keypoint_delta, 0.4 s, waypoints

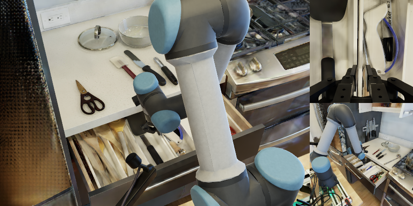R 23 1050 964, 19 96 20, 86 -26 43, 13. Camera 982, 0 69 73, 100 0 0

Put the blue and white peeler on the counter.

R508509512555479542555456542
